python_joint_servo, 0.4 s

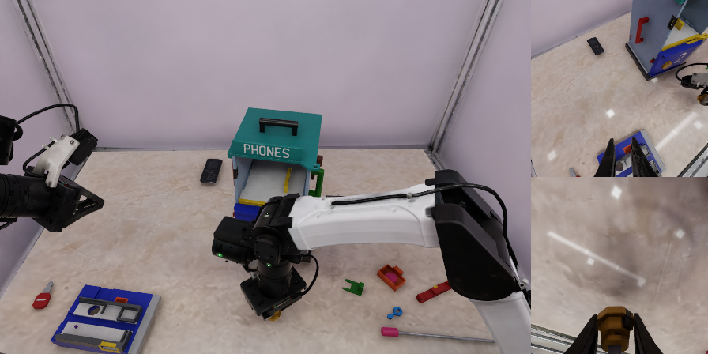R joints 68 127 101 -64 1 38, 162 -4 44, 1 1 -100, 50 -87 0, 33. L joints -13 51 60 -53 16 15, 241 296 265, 61 -42 -67, -57 -82 0, 16. Camera -174 19 664, 76 -2 -65, -2 -100 0
right.servo_j([1.190, 2.208, 1.770, -1.120, 0.016, 0.664])
right.gripper.move(0.033)
left.servo_j([-0.222, 0.888, 1.048, -0.925, 0.285, 0.256])
left.gripper.move(0.016)

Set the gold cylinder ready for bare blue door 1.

right.servo_j([1.197, 2.233, 1.740, -1.058, 0.026, 0.677])
right.gripper.move(0.000)
left.gripper.move(0.015)
